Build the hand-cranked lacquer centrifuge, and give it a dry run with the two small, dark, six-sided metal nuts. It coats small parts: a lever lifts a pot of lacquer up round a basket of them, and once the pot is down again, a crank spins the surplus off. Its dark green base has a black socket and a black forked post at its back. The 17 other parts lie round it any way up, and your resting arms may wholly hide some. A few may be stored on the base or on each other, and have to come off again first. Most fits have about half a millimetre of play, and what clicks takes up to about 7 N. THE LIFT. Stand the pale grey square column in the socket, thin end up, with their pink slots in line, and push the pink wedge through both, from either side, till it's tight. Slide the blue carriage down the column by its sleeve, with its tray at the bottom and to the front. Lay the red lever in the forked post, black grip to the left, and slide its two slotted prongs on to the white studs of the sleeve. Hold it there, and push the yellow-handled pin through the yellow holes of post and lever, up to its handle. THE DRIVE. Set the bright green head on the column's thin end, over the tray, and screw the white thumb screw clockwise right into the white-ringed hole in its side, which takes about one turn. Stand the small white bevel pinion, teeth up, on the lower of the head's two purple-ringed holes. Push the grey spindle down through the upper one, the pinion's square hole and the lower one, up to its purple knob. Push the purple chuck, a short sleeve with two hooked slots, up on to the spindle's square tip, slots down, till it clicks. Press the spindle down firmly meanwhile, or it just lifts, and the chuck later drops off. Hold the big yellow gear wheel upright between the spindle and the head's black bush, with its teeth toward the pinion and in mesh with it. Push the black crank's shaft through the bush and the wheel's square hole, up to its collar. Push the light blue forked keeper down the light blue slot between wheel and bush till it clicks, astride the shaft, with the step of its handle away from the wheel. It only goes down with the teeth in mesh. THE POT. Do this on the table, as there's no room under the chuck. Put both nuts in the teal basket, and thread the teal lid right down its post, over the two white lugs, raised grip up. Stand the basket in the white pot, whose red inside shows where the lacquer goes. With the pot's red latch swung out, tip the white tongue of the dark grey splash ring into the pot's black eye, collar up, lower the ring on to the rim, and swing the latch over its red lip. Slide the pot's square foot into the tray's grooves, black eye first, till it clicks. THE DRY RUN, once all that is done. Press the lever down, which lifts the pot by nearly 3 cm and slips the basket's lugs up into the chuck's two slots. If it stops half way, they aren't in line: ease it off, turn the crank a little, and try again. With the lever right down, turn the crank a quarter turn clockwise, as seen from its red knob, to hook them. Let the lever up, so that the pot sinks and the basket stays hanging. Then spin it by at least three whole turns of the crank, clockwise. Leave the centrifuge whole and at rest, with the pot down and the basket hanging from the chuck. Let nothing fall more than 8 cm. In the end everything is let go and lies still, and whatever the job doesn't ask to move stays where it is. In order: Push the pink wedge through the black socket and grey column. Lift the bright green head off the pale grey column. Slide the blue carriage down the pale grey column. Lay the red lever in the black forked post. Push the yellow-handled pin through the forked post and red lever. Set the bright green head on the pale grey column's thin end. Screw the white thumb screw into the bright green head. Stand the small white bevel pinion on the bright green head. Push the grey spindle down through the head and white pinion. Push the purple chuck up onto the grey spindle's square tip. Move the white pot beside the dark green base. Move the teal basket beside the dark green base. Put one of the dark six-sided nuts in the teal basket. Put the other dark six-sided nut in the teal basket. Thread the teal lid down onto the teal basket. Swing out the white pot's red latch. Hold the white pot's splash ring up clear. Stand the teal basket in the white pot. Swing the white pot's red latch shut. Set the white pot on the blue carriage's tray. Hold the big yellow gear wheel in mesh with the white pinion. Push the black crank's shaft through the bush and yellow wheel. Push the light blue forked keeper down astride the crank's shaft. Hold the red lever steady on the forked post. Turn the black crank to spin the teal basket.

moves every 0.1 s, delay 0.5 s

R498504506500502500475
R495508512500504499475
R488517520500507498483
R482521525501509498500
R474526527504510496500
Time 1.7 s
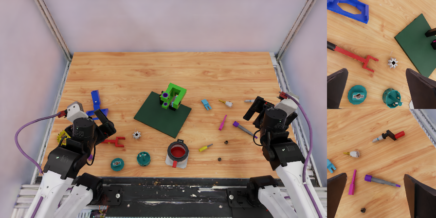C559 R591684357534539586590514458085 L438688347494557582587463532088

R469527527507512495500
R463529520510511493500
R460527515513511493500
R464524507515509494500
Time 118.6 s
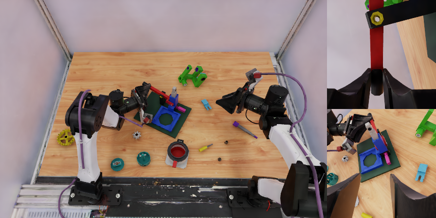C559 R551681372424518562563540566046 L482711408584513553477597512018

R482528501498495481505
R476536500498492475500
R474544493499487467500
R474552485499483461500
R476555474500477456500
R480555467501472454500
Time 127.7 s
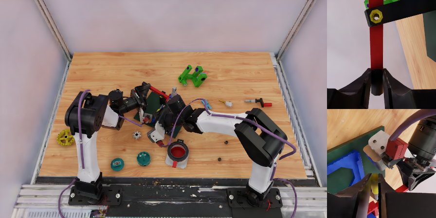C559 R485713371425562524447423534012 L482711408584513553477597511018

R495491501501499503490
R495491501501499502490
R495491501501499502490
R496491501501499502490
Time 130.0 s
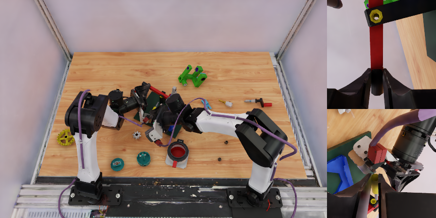C559 R482709371422558523449420531012 L482711408584513553477597511018

R501502500
R501502500
R501502500
R501502500
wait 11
R501504506501500501490
R502508511
R502511516502499502490
R502513519502498502490
R501513517501498502490
R500510515501497502490
R498504514502497503490
R497503515503497503490
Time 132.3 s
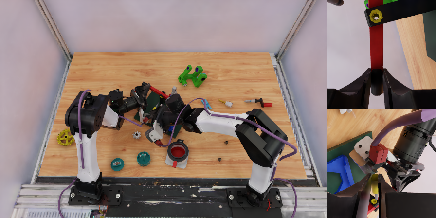C559 R482710372422558523449419530012 L482711408584513553477597511018

R498503516503497503490
R499501517503498503490
R499497518503498504490
R498494516503498504490
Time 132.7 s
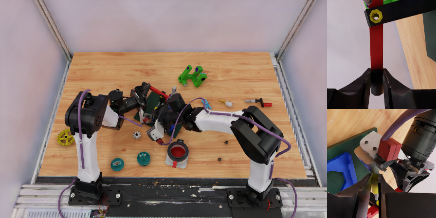C559 R483714374422559522448420531012 L482711408584513553477597511018

R496493514503498504490
R495494511502498503490
R495494510502498503490
R495495510502498503490
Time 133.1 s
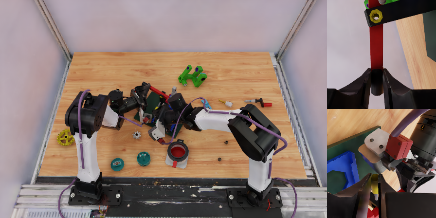C559 R485716376422559522448420530012 L482711408584513553477597511018

R496496510502499503490
R497497509
R498497506
R498497503
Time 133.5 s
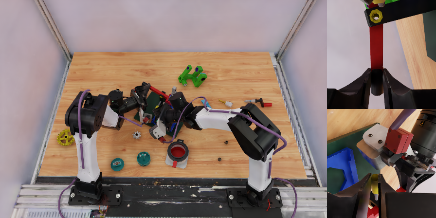C559 R485715377422558522449419530012 L482711408584513553477597511018

R499497501
hold
hold
hold
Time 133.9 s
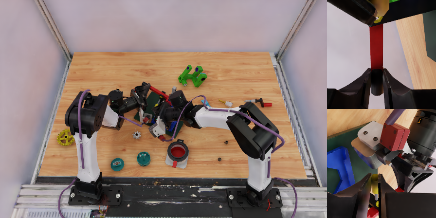C559 R484715379420556522450418528012 L482711408584513553477597511018

hold
R500502501502505497490 L501500500
R498502502505510495490 L502500499
R499502502505510495490
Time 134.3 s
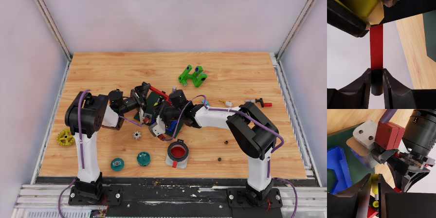C559 R484714380420556523451417527012 L482711408584513553477597511018

R499502502504508497490
R502502501502506498490
R504503502500505498490
R504504501499504498490
R504505499499504498490
R503504499499503499490
R502504498
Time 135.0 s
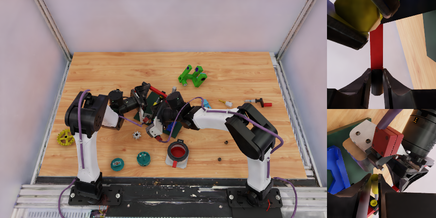C559 R482714380423556529450417525012 L482711408584513553477597511018

R501504497
R501503497
R501503497
R500501498
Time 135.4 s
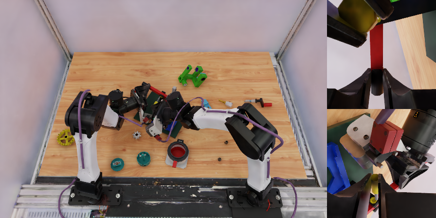C559 R483714381424557532450418527012 L482711408584514553478597511018

hold
R499498500
R499498500
hold
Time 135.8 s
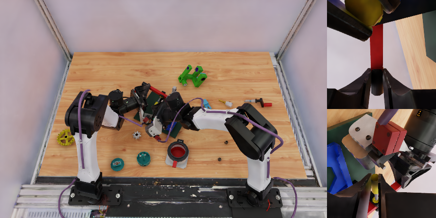C559 R484715380425558532449418528012 L482711408583513553478597511018

hold
R501499502
R503499504500500500490 L501499500
R503499504
R503499505
R503499505
R502499504
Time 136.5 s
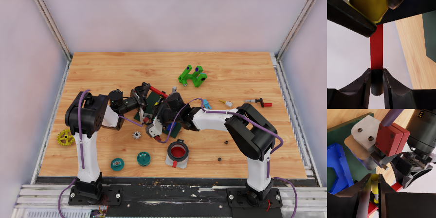C559 R484715381425557532450418528012 L482711408584514553477597511018

R502498504
R502499504
R502499504
R502498504
R502499504
R502499504
R500499502
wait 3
R499499501
hold
hold
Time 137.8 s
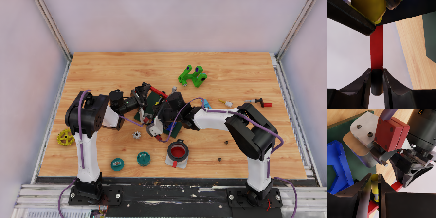C559 R484715381424557532450418528012 L482711408584514553477597511018

hold
R499501499 L501499500
R498501498
R498501498
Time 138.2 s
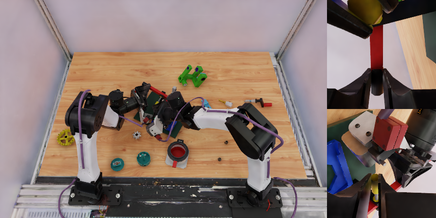C559 R484715381424557532450418528012 L482711408584514553477597511018

R498500498
R498501499
R498500499
hold
R499501498
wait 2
R502501503
R504501505
R505501507
R503500506
R504499508500500499490
R505500508
R505499507
R504500504
R503499502
R503499502
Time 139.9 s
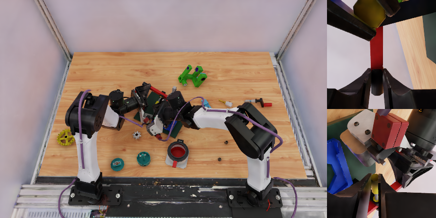C559 R484715382424557532450418528012 L482711408584514553477597511018

R503499502
R503499502
R502499502
R502499502
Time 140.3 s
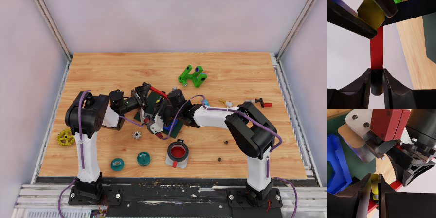C559 R485715384425558531449419528012 L482711408584514553477597511018

R502499502
R501499501
R501499501
hold
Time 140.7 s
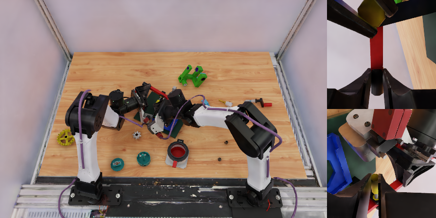C559 R485715384425558531449419528012 L482711408584514553477597511018

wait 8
L500499500500500500516
L500499500500500500516
L500499500500501500514
L500497500
L501496500
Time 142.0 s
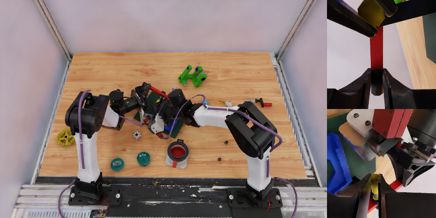C559 R485715384425558531449419528012 L482711408584514553477597511018

L502495499
L502495499
L501496500
L501496500
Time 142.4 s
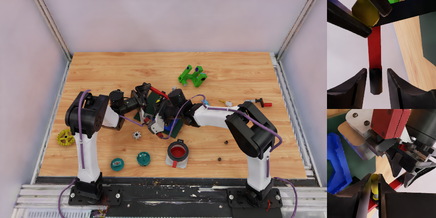C559 R485715384425558531449419528012 L482712408583515554477597509032

L502496499
L502496500
L501496500
L500496501
L500496501
L500497501
L500498501
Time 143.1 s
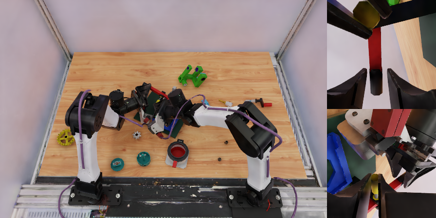C559 R485715384425558531449419528012 L482712408584515553477597509032

hold
hold
hold
R503499505500501500490
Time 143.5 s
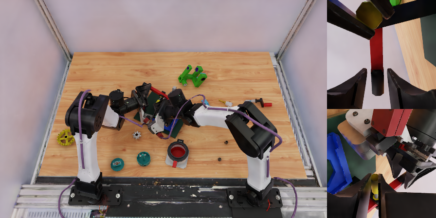C559 R485715384425558531449419528012 L482711408584514552477597511032

R505499509501502500490
R508498513502503500490
R510497517502504500490
R513497521503504500490
R515497525503505500490
R523494536506510498490
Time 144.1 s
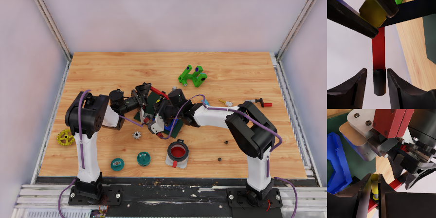C559 R485715384425558531449419528012 L482711408584514553477597511032

R528492542509513497490
R529492543510515497490
R522494535509511498490
R517496529508509498490
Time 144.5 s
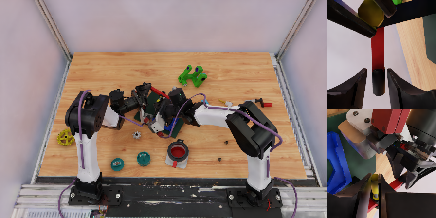C559 R486714385424558530449419529012 L482711408584514553477597511032

R514497525506507498490
R514497525506507498490
R511498521506506499490
R509499518505504499490
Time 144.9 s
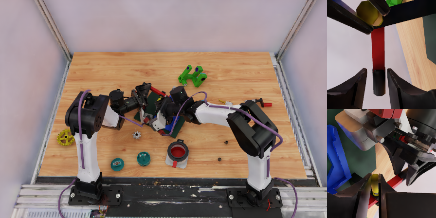C559 R487714386424558530449419530012 L482711408584514553477597511032

R508500516505503499490
R506500514504503499490
R504501512504502500490
R503501509503501500490
R502502507503500500490
R502502508
R502502508
R502502508
R502502508
R502502508
R502502507
R502502507
R501502507
R503501509503502500490
R506499511503503500490
R509498517504505499490
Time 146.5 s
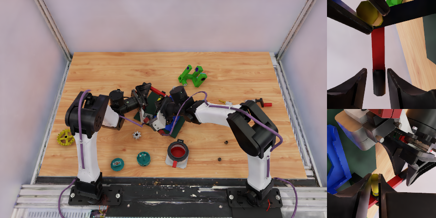C559 R487714386424558529449419530012 L482711408584514553477597511032

R513498523506507499490
R522494534509512498490
R530491545511516497490
R532490547512517497490
R525493538510514498490
R519495531508511498490
R515496526507509498490
R515496526507509499490
R512497522506507499490
R510498519505506499490
R508499517504505499490
R507500514504504499490
R505500512503503500490
R503501510503502500490
R502502507502501500490
R501502507
R501502507
R501502507
R501502507
R501502507
R501502507
R501502507
R501502507
R501501507
R498502501501500500490
R496503496
R494503493500499500490
R492504490
R491504488500498500490
R492504489
R492504489
R493503491
R495502493500499500490
R496502496501500500490
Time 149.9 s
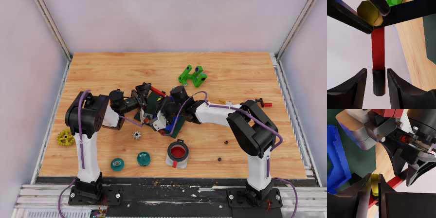C559 R487714386424558529449419529012 L482711408584514553477597511032

R497501498502501500490
R497501497
R497501497
R497501497
R497501497
R497501497
R497501497
R497501497
R497500496
R497500496
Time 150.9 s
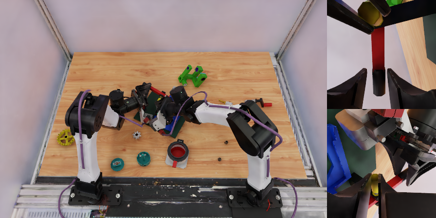C559 R487714386425558530449419529012 L482711408584514553477597511032

R497500496
R498500496
R498500496
R499500497
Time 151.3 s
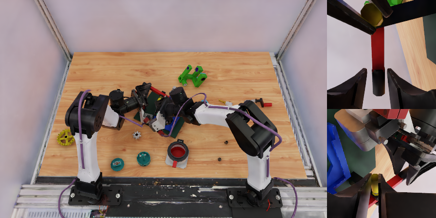C559 R487715386425558533449419528012 L482711408584514553477597511032

R499500497
R499500498
R499500498
R500501498
hold
hold
R499500498
R499500498
R500500498
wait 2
R499500498
R506497509501501500490
R513494520503503500490
R516492525504504500490
R520491530505506499490
R529490541507513497490
R539488551510520496490
R531491541508517496490
R524493533507513497490
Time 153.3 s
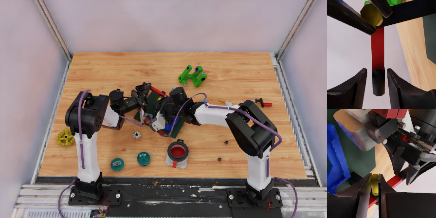C559 R487715386424557532450418528012 L482711408584514553477597511032

R519495528505510497490
R519495528505510497490
R516496524504509498490
R513497520503507498490
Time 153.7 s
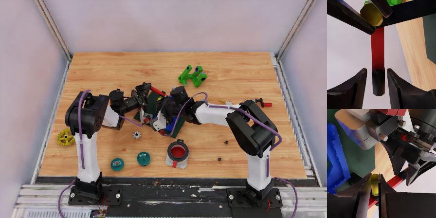C559 R487715386424557531450418528012 L482711408584514553477597511032

R511497517503506498490
R510498515502505498490
R508499513502504498490
R507499510501503498490
R505500508500502499490
R504501506
R504501507
R504501507
R504501507
R504501507
R504501507
R504501507
R504501507
R504501507
R502501504
R500502502500501499490
R499502500
R497502498
R497503498
R499503499
R499502499
R500501501
R502501502
R502501501
hold
R501501501
hold
R501501501
hold
R501501501
R501501501
R501501501
R501500501
R499501501500500500516
R497502501500499500516
R497502501500499500515
R497502500
R497501500
R497501500
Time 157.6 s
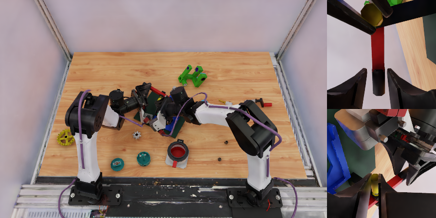C559 R487715387424557531450418528019 L482711408584514553477597511032

R497502500
R497502500
R497501500
R497501500
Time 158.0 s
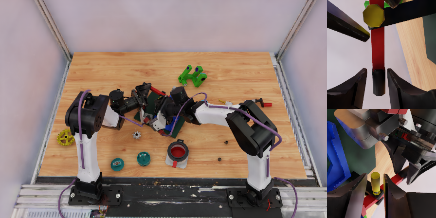C559 R487715387425557532450418528027 L482711408584514553477597511032

R497501500
R497501500
R498502499
R498501499
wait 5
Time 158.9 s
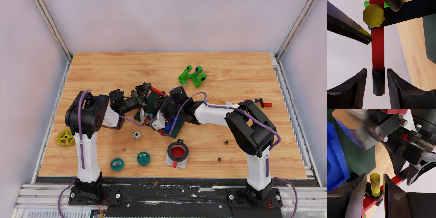C559 R487715387424558531449418528027 L482711408584514553477597511032

R508498494499501499500 L495501491
R516496487 L491502482
R524491473493501502500 L483502472498500501500
R531484461488500505500 L476496468498500500500
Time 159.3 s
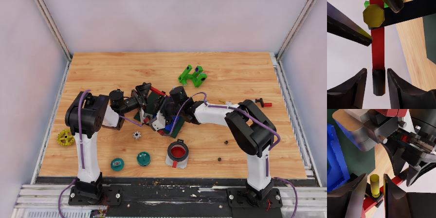C559 R486715387424557531450418528027 L482711408584514553477597511032

R538485458474504512500 L481478473496499500500
R544496460461509517500 L491465478494498500500
R552501471453517521500 L513474471490501501500
R556501477448522522500 L525494461485501502500
R555488485450527525500 L530530455478502503500
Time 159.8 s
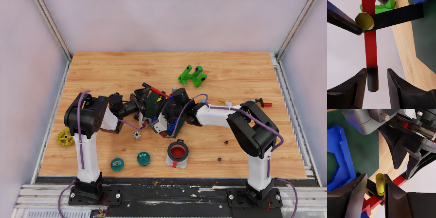C559 R490714381423558528450419529027 L479714402583517553476597507032

R552474491453531526500 L524552457474500505500
R551468494456532527500 L514547468478498505500
R550465495457533528500 L509535475483497504500
R550466494458533530500 L507521488489497502500
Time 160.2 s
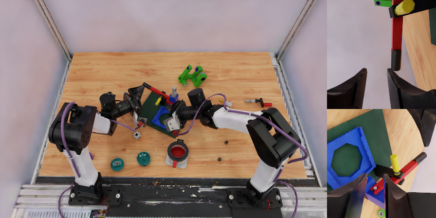C559 R505712375417552520469428562027 L479699395583516554476597508032

R550467492459532532500 L507513496493498501500
R546467489461530532500 L503508500495498500500
R543467487464527533500 L501506501496499500500
R536469486468523531500 L501505501497499500500
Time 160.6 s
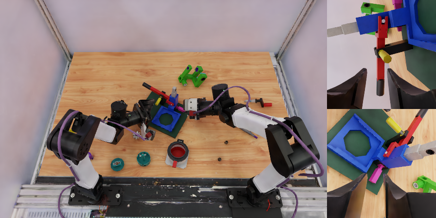C559 R524701377414539533516460590027 L488713382583532546470595488032

R532474485471520529500 L501505501497500500500
R525479485476516525500 L501504501
R521483486479514522500 L502504501
R516488487484511517500 L502504500
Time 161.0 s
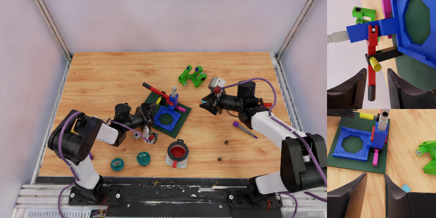C559 R538692377417529547548494588027 L488714382582534546469594485032

R513492490488509514500 L501504499
R508497492492506509500 L501502499
R504502494495504506500
R502503495497502503500
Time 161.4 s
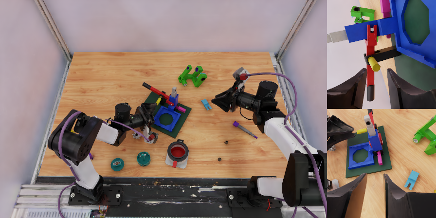C559 R549682375422521559562528573027 L489715382582535546469594484032

R502503495498502502500
R502503496
R502503496
R502503497
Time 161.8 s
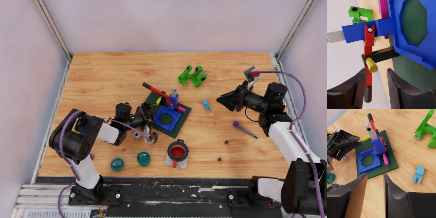C559 R551680374423519561563538568027 L489716382582535546469594483032

R502502499
R502501501
hold
L500500499500500500467
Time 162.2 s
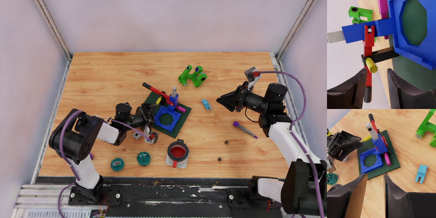C559 R551681373423518561563540567027 L489716382582535546469594483032

L500500499500500500467
L500500499500500500479
hold
hold
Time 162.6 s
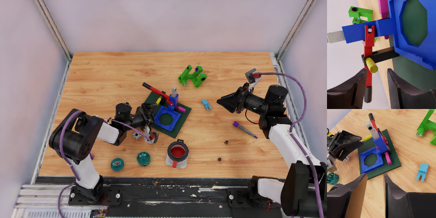C559 R551681372423518562563541566027 L489716382582535546469594483032

hold
hold
hold
hold
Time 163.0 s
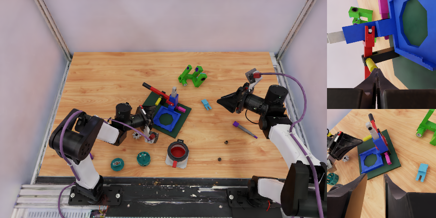C559 R551681373424518562563540566027 L489716382582535545469594483000

hold
L502498505
L505496509501499499500
L507495514
L508496518502499499500
L504487521506497498500
L501477524511496498500
L498484515508496499500
L497489511506497499500
L497492508505498500500
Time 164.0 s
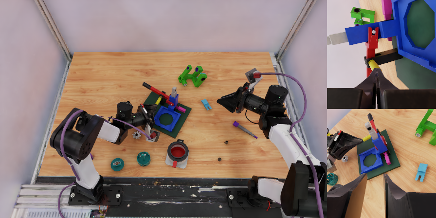C559 R551681373424518562563540566027 L491714384583534545470594484000

L497495505503498500500
L497497503502498500500
L497499501
L496501500501498501500
L495503498500499501500
L495505497499499501500
L495505497
L496504498
L496503498
L496503499
L496503498
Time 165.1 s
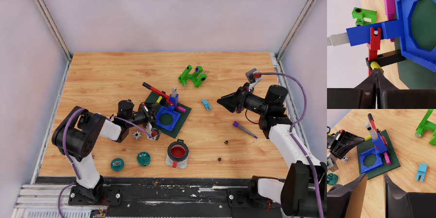C559 R551681373424518562563540566027 L491715385583534545470594484000

L497503498
L497502498
hold
L499499501
L499498501
L499498502
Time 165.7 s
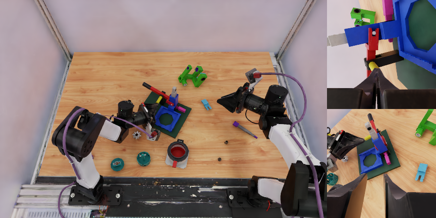C559 R551681373424518562563540566027 L491716384583535544470594483000

L499498502
L499498502
L499498502
L499498501
L499498501
L500498501
L500498501
L500498501
L500498501
L500498501
L500498501
L500498501
hold
